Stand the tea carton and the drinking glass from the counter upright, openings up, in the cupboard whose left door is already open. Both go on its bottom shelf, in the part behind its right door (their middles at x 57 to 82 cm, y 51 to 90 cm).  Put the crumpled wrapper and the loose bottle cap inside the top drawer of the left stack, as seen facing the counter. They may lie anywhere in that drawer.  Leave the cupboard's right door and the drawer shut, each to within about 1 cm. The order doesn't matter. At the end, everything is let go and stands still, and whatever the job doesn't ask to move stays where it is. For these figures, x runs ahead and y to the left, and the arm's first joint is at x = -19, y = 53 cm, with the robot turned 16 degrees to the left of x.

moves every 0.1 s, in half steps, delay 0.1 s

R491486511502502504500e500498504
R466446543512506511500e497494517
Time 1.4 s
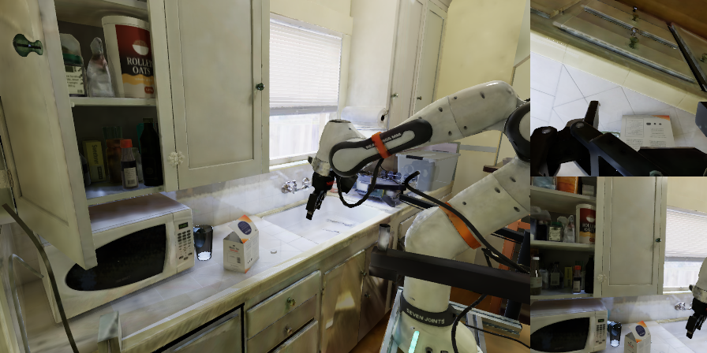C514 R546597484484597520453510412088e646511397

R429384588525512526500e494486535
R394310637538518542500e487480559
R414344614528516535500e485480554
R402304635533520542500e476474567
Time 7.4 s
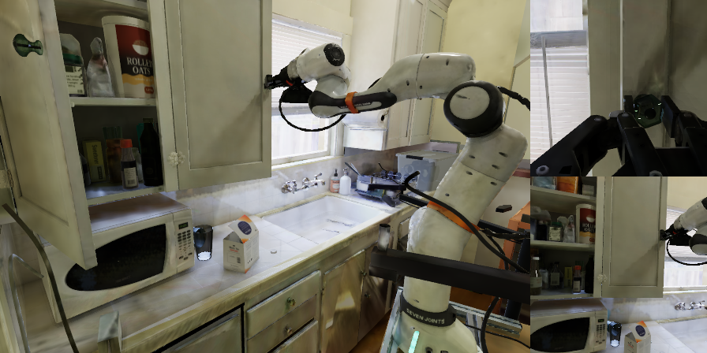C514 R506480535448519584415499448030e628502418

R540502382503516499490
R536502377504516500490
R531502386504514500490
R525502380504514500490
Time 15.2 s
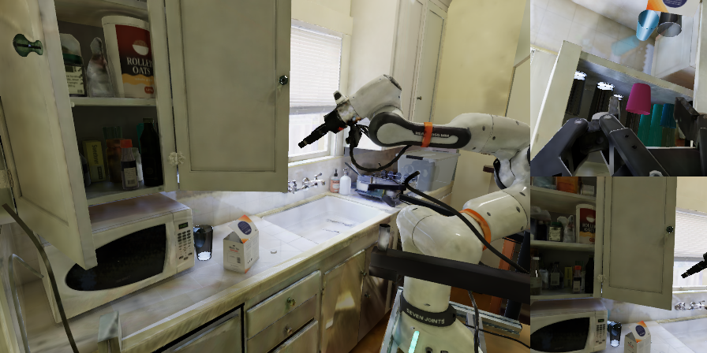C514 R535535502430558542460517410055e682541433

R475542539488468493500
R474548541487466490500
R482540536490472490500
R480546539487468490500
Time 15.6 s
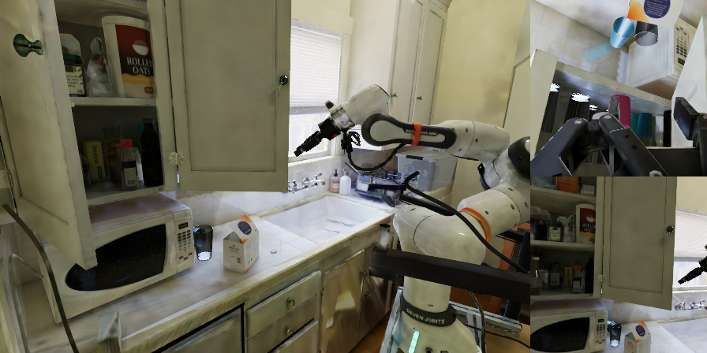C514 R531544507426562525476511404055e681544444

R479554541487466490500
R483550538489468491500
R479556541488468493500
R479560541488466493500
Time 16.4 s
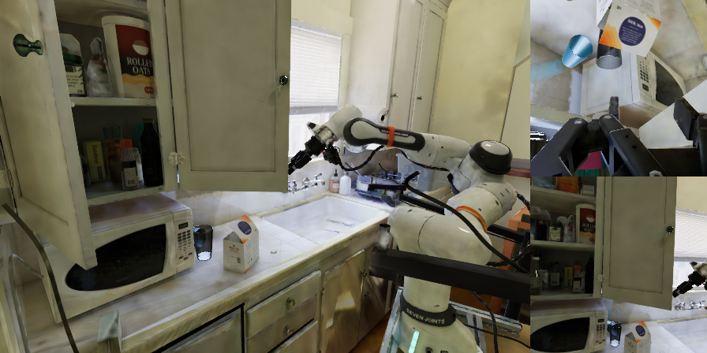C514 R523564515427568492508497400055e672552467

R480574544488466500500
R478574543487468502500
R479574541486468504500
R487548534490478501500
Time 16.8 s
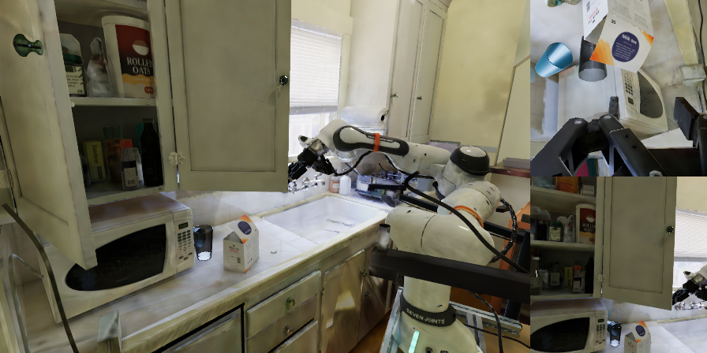C514 R519577520429567476524490403055e666558476

R488548532491478504505
R490554533491478504505
R488568537488474505500
R492550534491480504500e460520534
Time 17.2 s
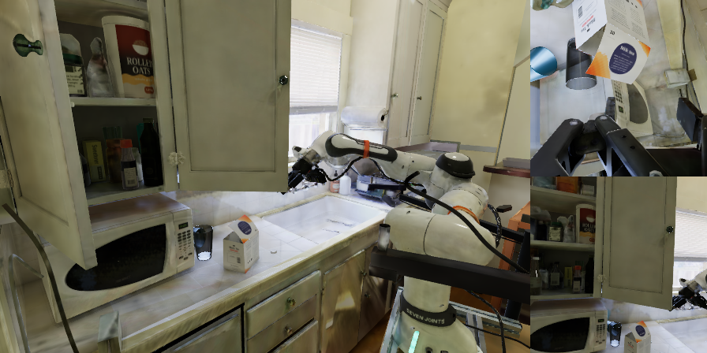C514 R516589523432563463536484408060e660565484

R486554533492478507500e451522537
R484558532493474508500
R483566534493470508500
R477572533493464512500
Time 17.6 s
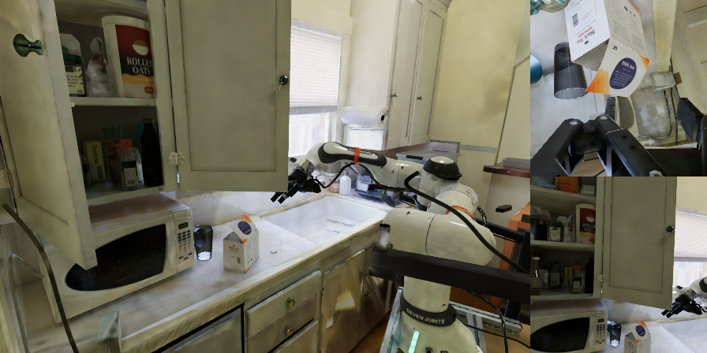C514 R513598525434559453545481413060e654570489

R470574531493460517500e405536549
R474556529494468515500e418520538
R474548525497466517500
R480536523501466519500
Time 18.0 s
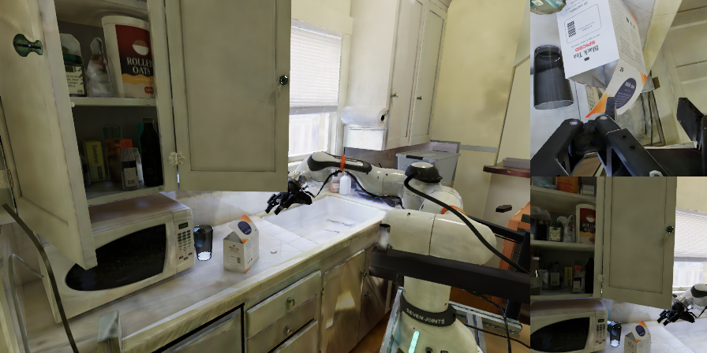C514 R508611526440552439561481423060e643576495

R487524523502470517500
R486520520502472517500e426500520
R490516517501472519500e428492517
R493512517502474517500
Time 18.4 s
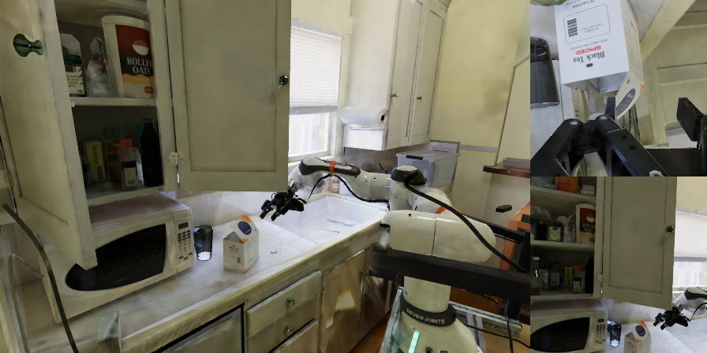C514 R504617526445546430574487434060e633579498

R498506520505480512500
R501498519506482510500
R502494517505482512500e449478505
R501496514502480513500e446480506
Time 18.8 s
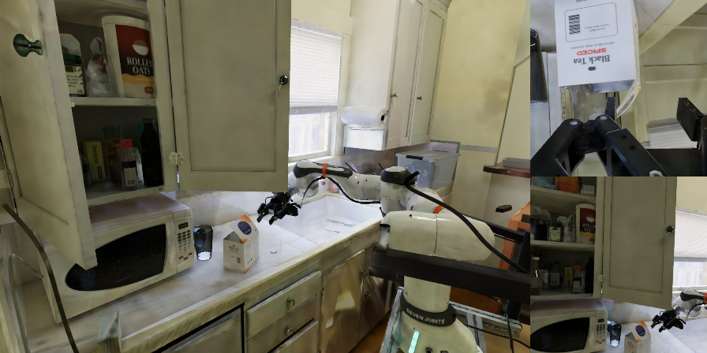C514 R501620525450542424581493442060e625581500

R501500514505480512500
R501498514506482510500
R503490518506488506500
R510486519505492503500e472476500
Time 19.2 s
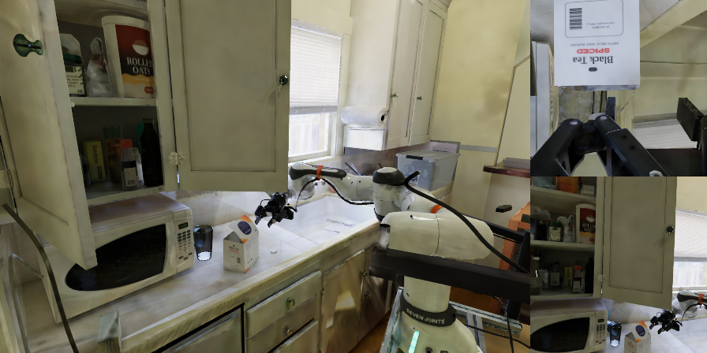C514 R499622524454538420586498449060e619581500

R515484522504496500500e484474500
R518486522505496499500
R520484521506496497500
R519484520508496498500
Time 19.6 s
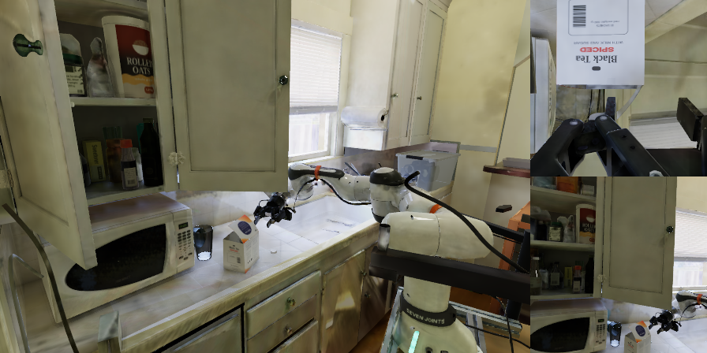C514 R499622524454536419587500451060e617581500

R513484517506498497500
R507490511506498497500
R502498504
hold
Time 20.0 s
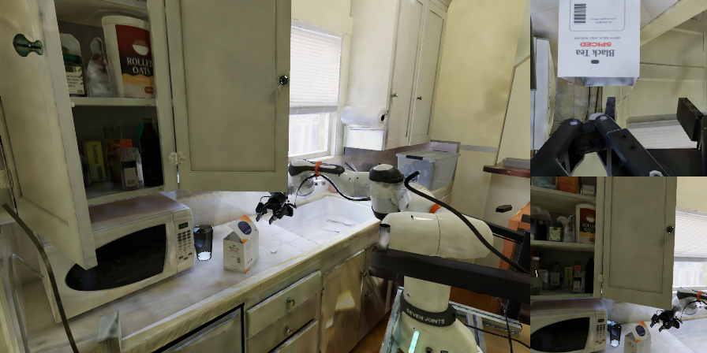C514 R501620527455539420588500452060e616578500

R499506497
R499506497
hold
hold
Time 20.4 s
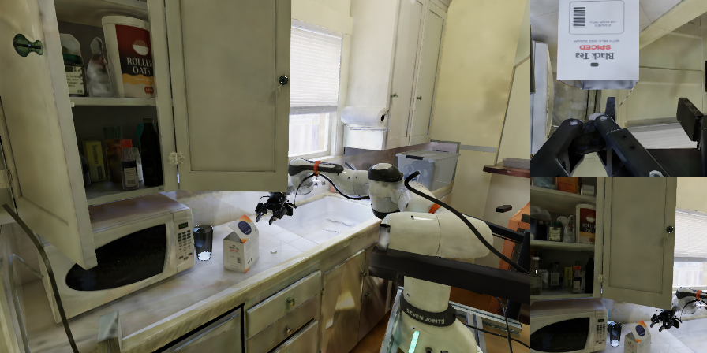C514 R501621526457541420588500452060e615577500

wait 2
R487506479
R475514458
R467522442
R462526437
R470524444e524490498
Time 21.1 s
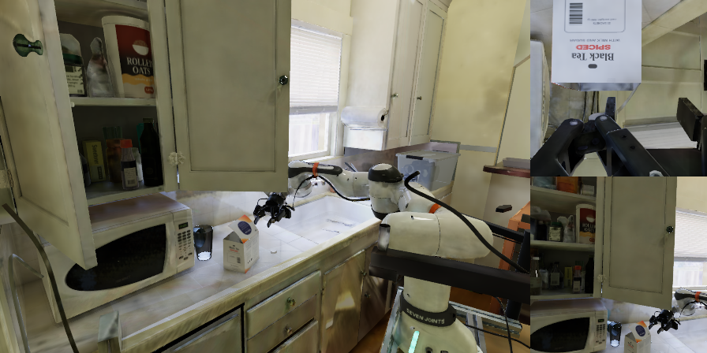C514 R498622522457539419589500454060e616578500

R477522455e523484497
R484516463
R489514471
R492510477505504499500
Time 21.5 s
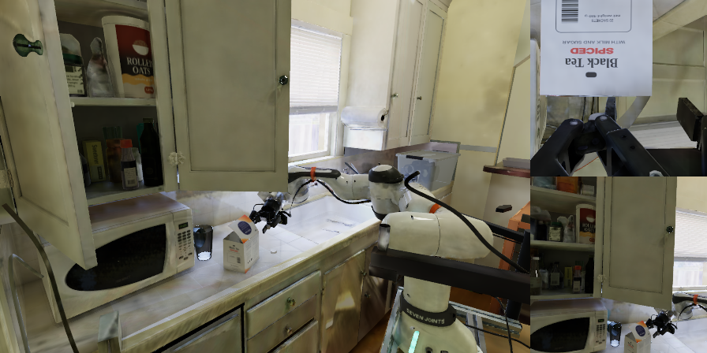C514 R494625515457537418588500453060e616579500

R495508481505504499500
R496508484505504499500
R496510484505504499500e511466497
R494510483504504498500e509466496
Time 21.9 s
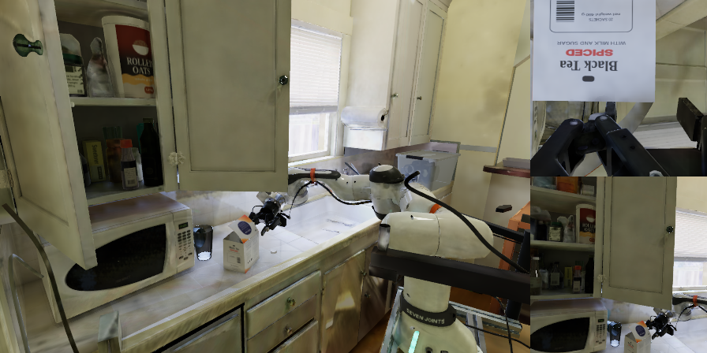C514 R492626512456537418588500453060e617579500

R497510485506502497500
R499508490507502495500
R499506495508502498500
R498504496506504497500
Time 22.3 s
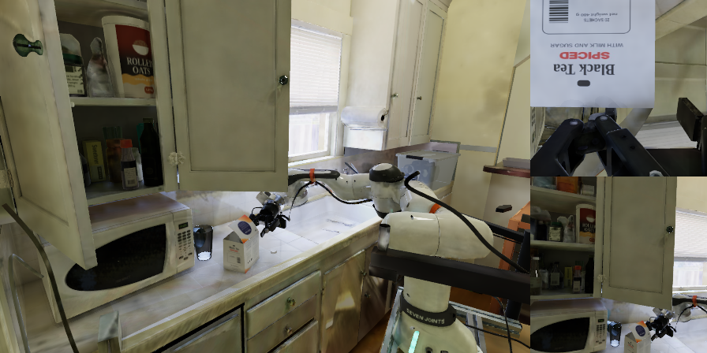C514 R492627510456536418588500453060e617577500

R498504496506504497500
R498504496506504497500
R500504496505502499500
R504502498504500498460
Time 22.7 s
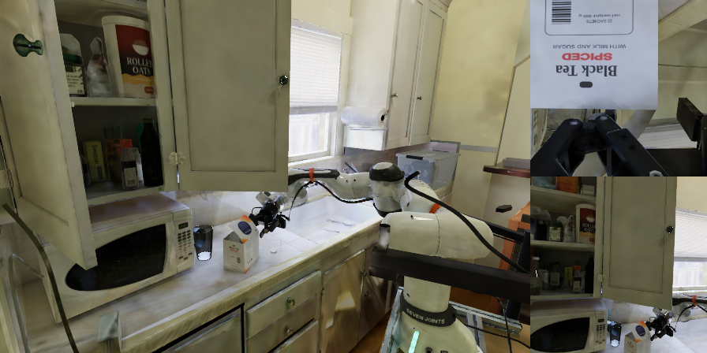C514 R491628510456538419588500452060e618576500

R503500499503500499460
R502500501500500500460
R500500500499500502460
R498500499499500502465
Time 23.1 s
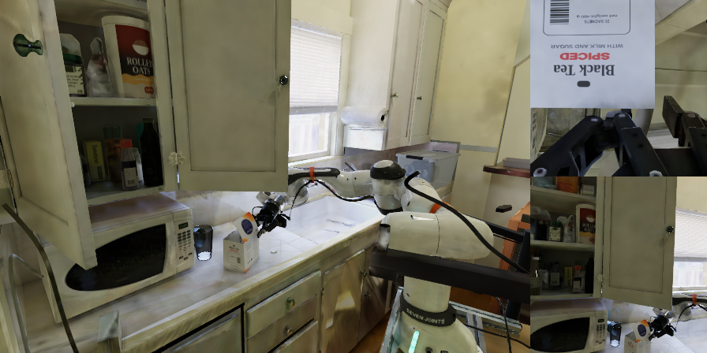C514 R492628510456540420588500452030e618574500

R498500499499500502475
R497498501499500502485
R497498501499500502495
hold
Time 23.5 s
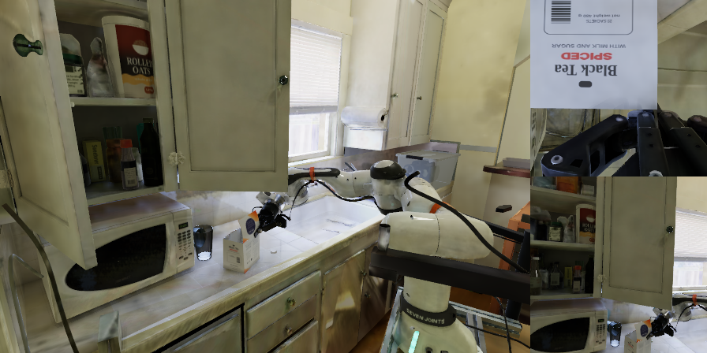C514 R492628510456540420588500452003e618574500

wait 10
R497486498
R496474495
R487464479500504500497
R480456466
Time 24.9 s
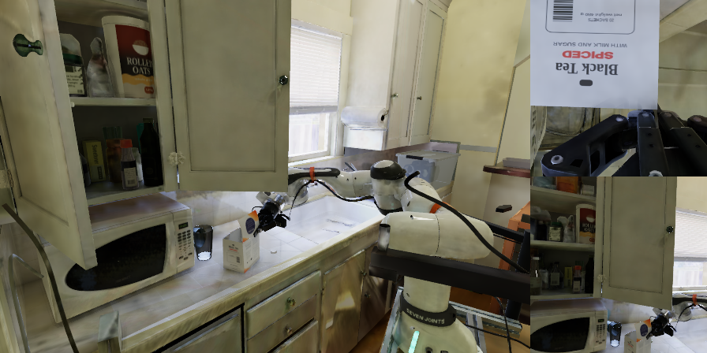C514 R491626510455539420588501452003e619574500

R470464439499508497497
R465474420499510495497
R473484422499510495497
R476492417500510493497
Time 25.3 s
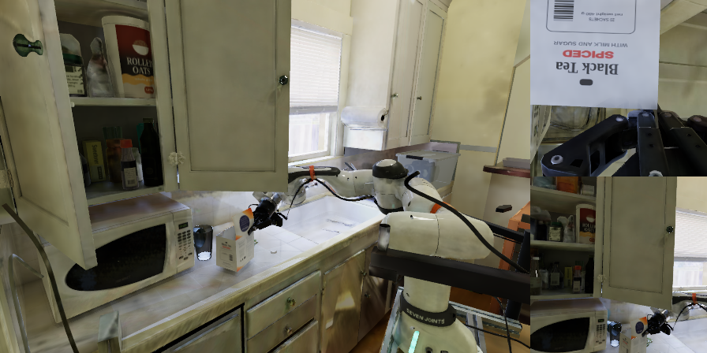C514 R485623503452538421586503449003e620573500

R476494417500512493497
R481494425501512494497
R481498425502510492497
R484500431502510492497
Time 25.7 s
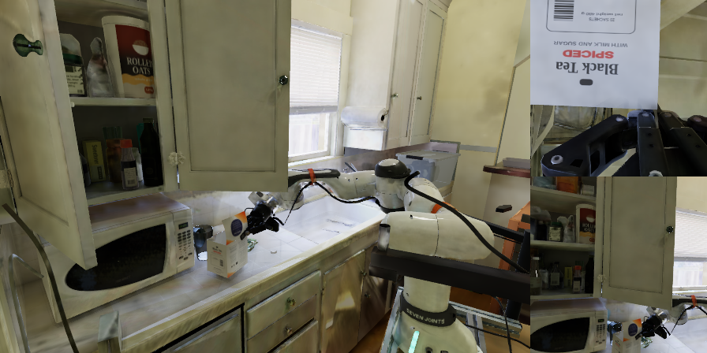C514 R479622492448537423583503445003e622573500

R487502437502508492497e514480496
R494502450502506492497e512482495
R500506461502506492497
R501512470504506493497
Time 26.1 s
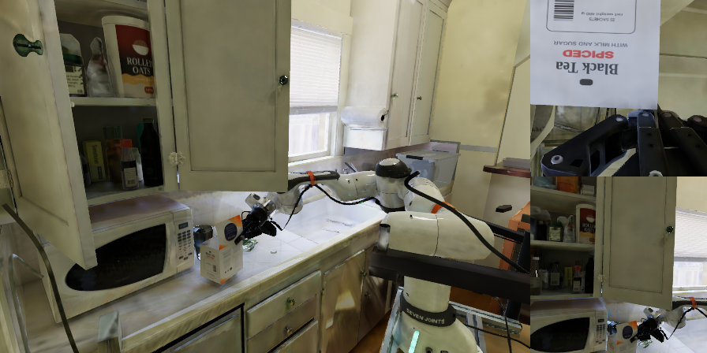C514 R475623484446537425581502442003e622572500

R502514473504506493497
R504518477504504493497
R506518481504502493497
R508524486504502493497
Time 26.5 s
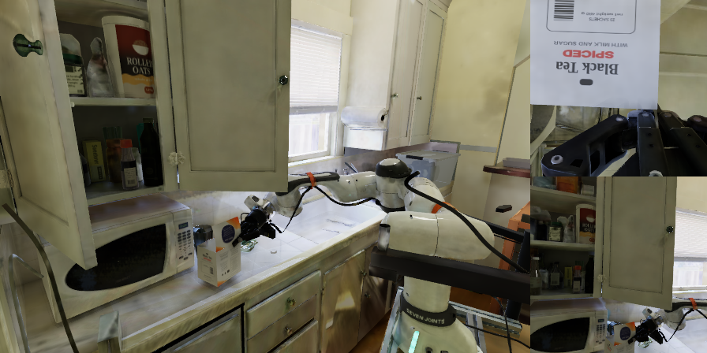C514 R474623481444536426580502440003e622572499

R507526488504502493497
R506530490504502493497
R506526490504502493497
R505522491504502493497
